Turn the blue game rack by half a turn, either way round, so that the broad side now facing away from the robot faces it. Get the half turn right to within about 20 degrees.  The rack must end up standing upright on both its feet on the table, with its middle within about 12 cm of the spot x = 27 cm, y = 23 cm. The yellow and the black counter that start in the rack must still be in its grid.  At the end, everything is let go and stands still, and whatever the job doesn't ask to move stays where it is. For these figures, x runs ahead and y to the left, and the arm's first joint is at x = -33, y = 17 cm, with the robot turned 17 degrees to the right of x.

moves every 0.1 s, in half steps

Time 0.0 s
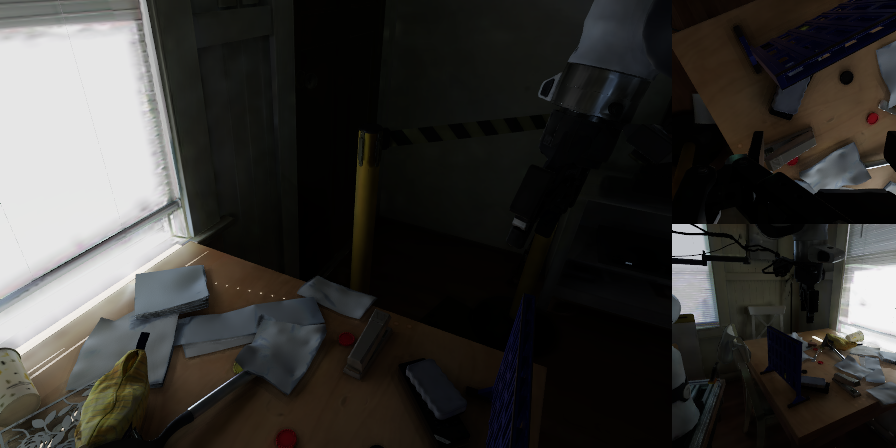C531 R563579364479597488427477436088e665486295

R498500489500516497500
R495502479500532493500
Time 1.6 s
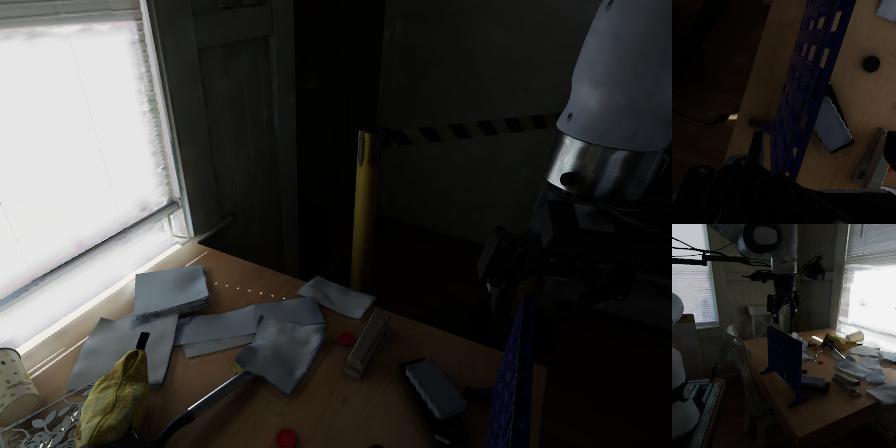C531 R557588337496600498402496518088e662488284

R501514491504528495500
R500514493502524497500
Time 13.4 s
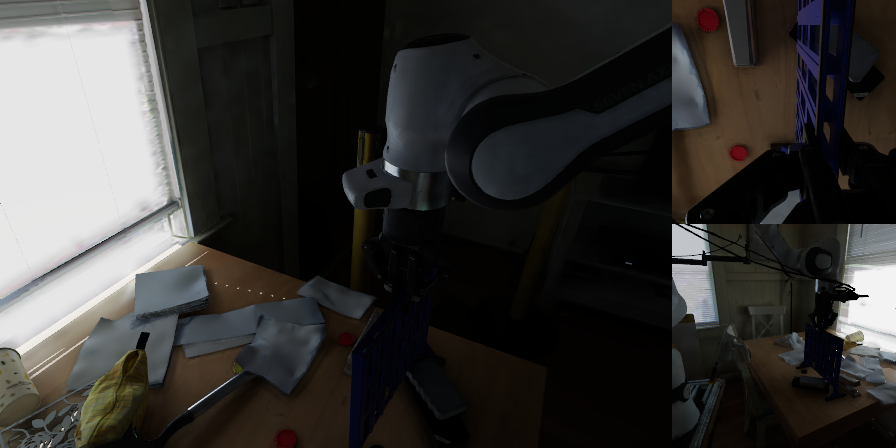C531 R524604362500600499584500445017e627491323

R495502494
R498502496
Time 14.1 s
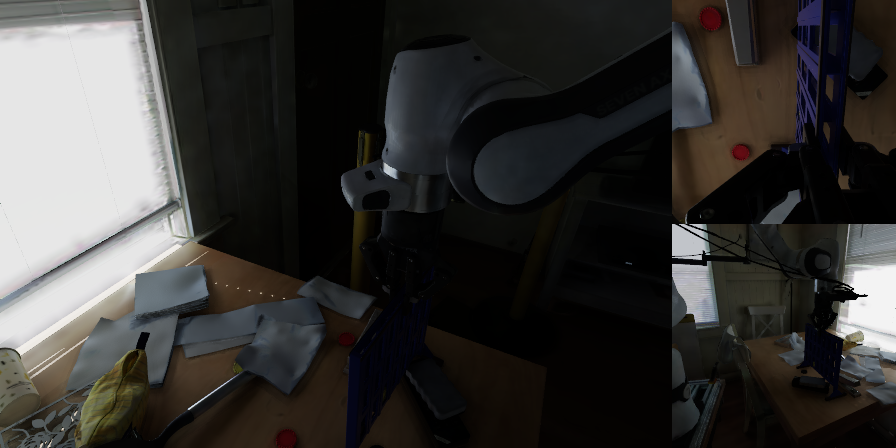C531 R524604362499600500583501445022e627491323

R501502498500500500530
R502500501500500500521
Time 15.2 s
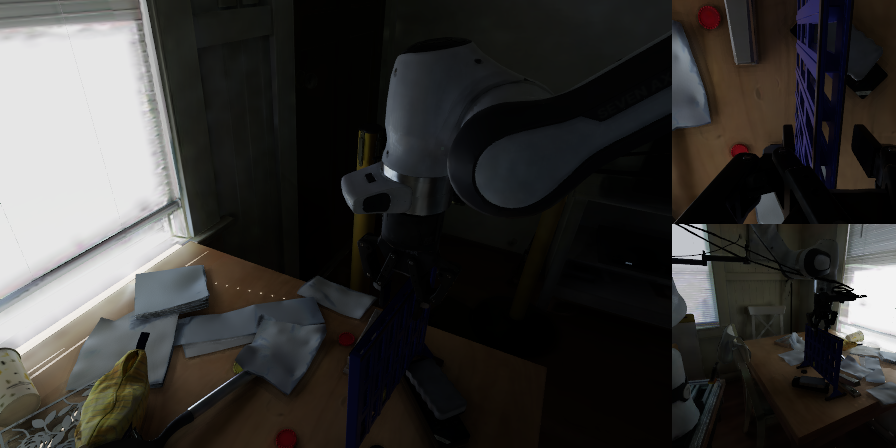C531 R524605361499600500584501445048e627491323

R500468503500500500527
R502442501500500500527
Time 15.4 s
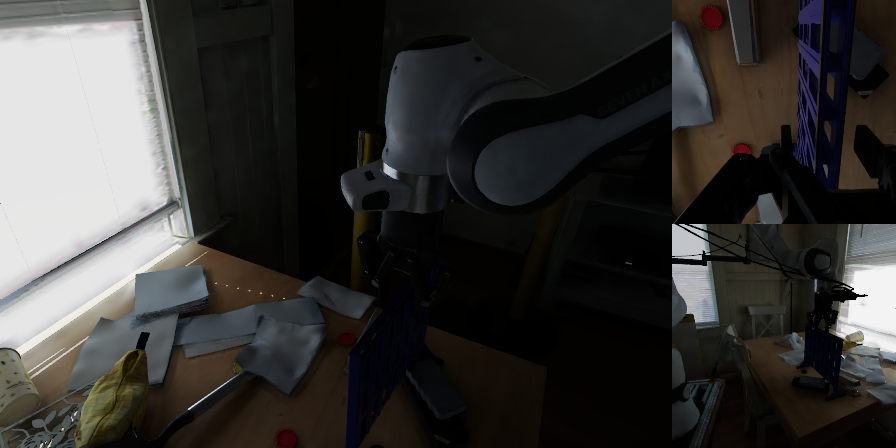C531 R523603362499600501583501445055e627491322

R503398500500498497537
R509366494498498496528
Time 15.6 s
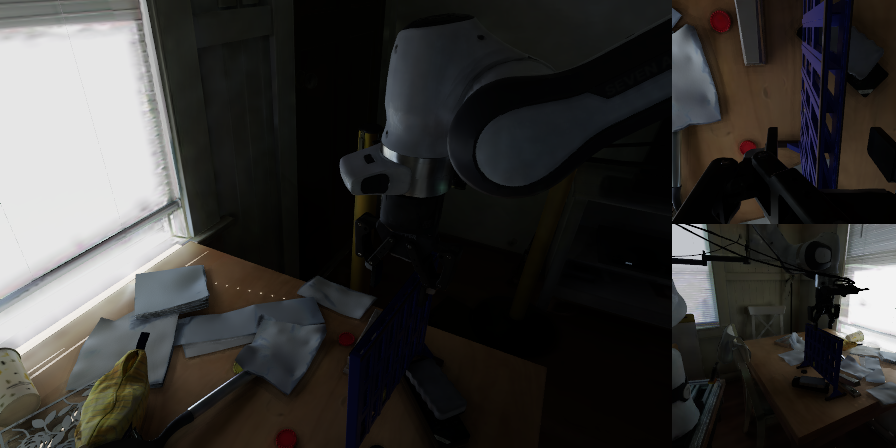C531 R523597363499600502583502444073e629490321

R510390490497498498519
R509430487497496498510
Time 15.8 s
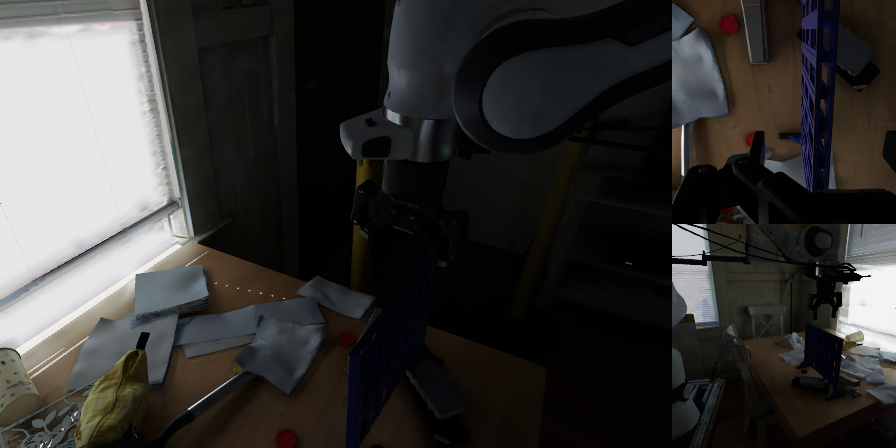C531 R522587363498600503583503444087e631489318

R512474487495496496500
R509500487494496495500
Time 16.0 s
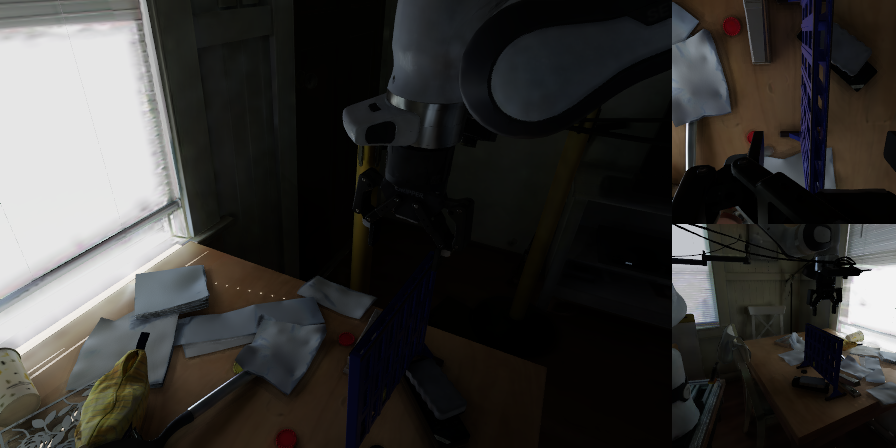C531 R523585363498600503583504444088e632489317

R508508486491496496500
R507508487492496497500
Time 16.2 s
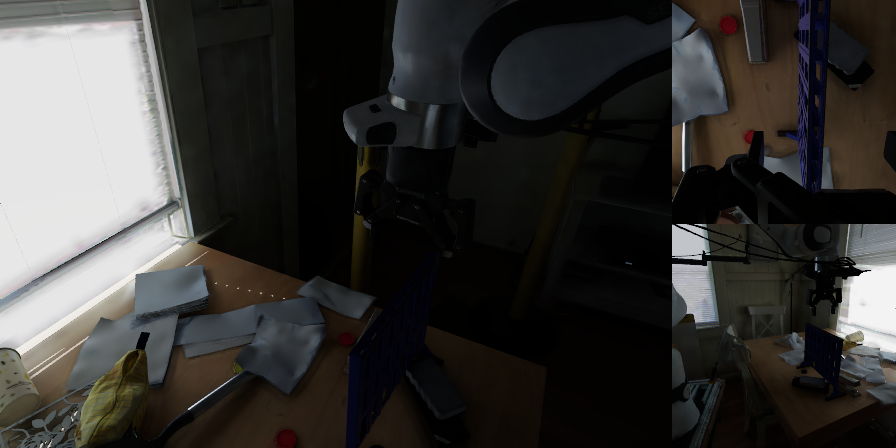C531 R523585362499600502583502444088e632489317

R504506491494498498500
R501504496
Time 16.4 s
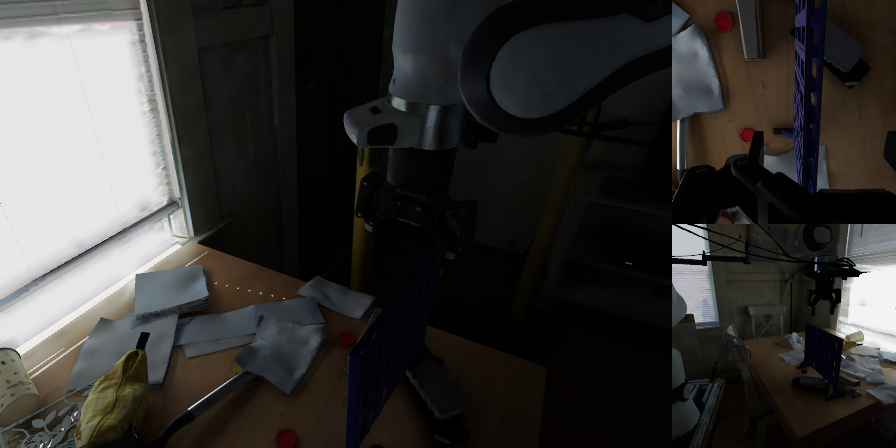C531 R524585361499600501583501445088e632489317

hold
hold
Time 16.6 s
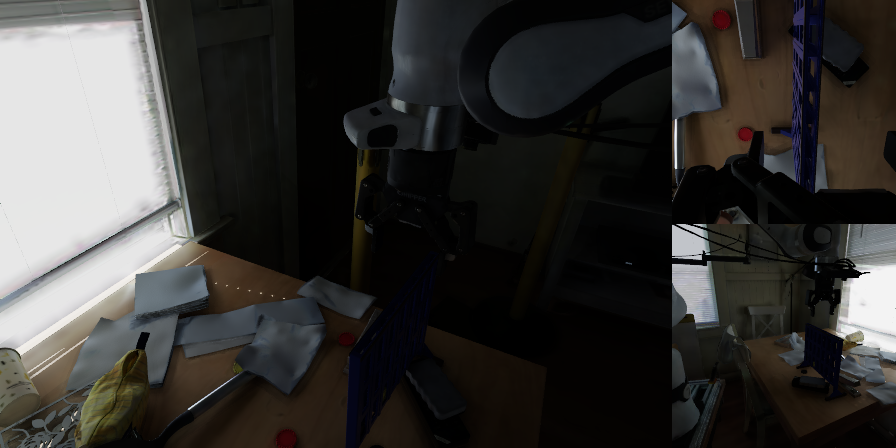C531 R524585361499600500584501445088e632489317

hold
hold
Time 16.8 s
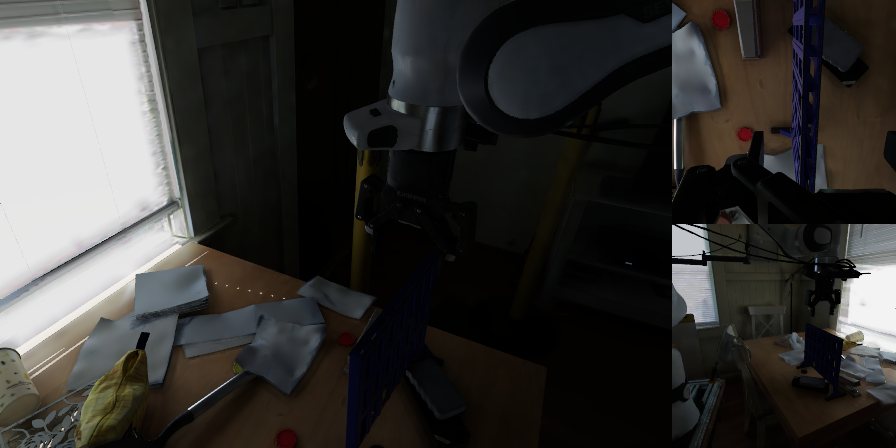C531 R524586361499600500584500445088e632489317

hold
hold
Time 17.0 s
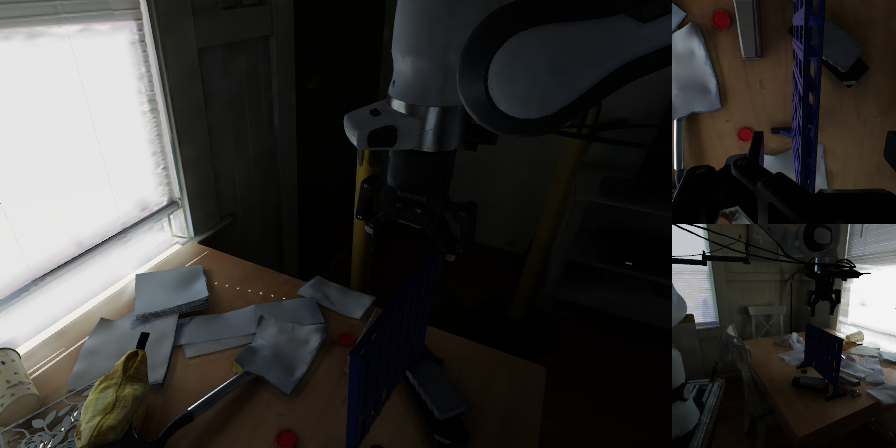C531 R524586361499600500584500445088e632489317

hold
hold
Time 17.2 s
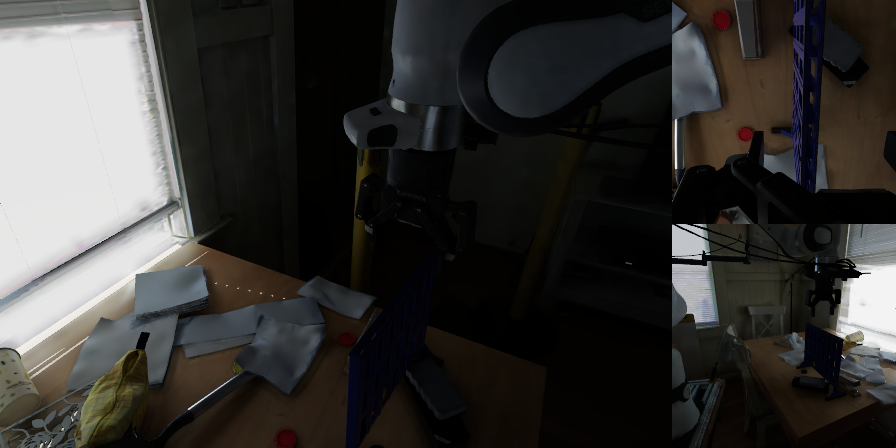C531 R524585361499600500584501445088e632489317

hold
hold
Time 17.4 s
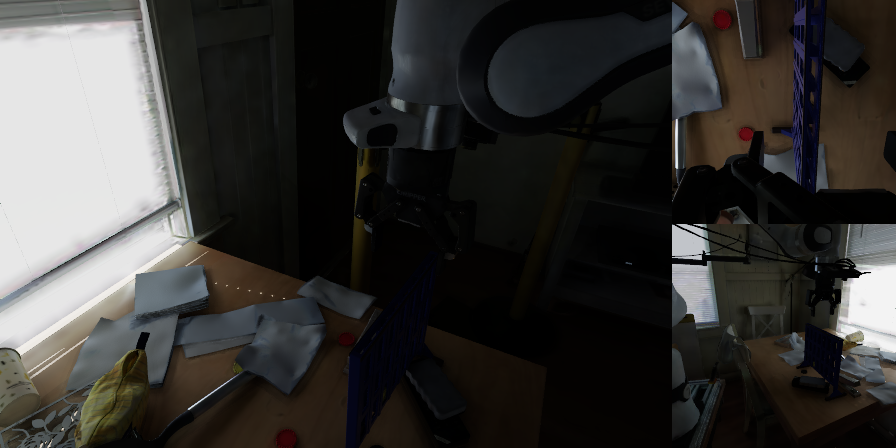C531 R524585361499600500584501445088e632489317

hold
hold
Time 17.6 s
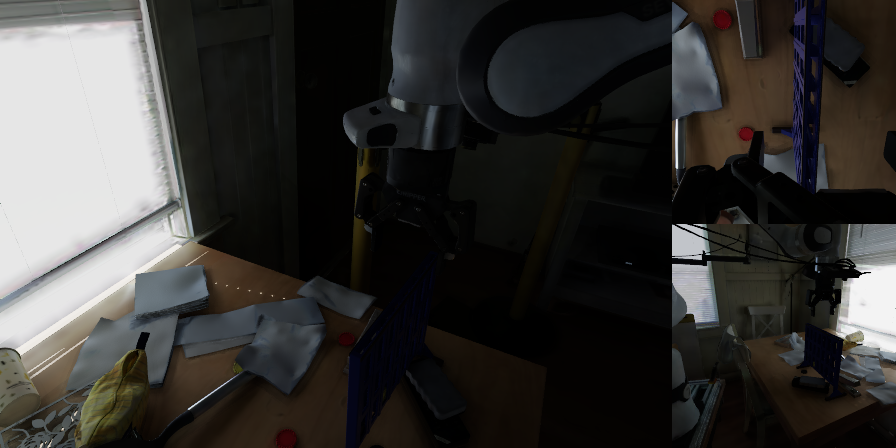C531 R524585361499600500584501445088e632489317

hold
hold
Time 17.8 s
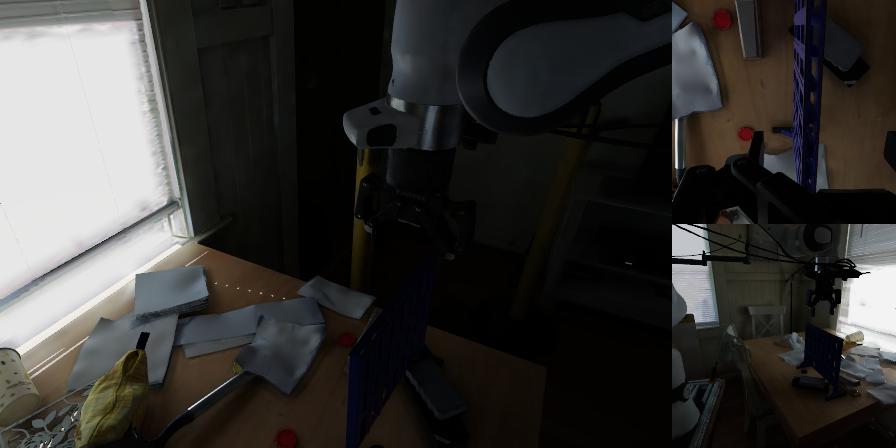C531 R524585361499600500584501445088e632489317

done
